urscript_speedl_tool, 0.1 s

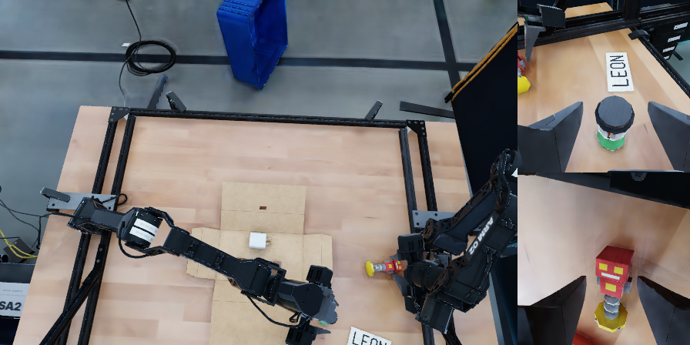R 370 959 127, -28 91 31, 10 35 -93, 46. L 179 910 4, 75 59 -31, -37 -1 -93, 59. Camera 992, 1 92 38, 100 -1 0

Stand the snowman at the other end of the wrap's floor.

speedl(in_tool([0.004, -0.002, 0.021, 0.00, 0.00, 0.00]), a=5) # right
rq_move(110) # right
speedl(in_tool([0.004, 0.002, -0.003, -0.05, -0.01, 0.06]), a=5) # left
rq_move(63) # left
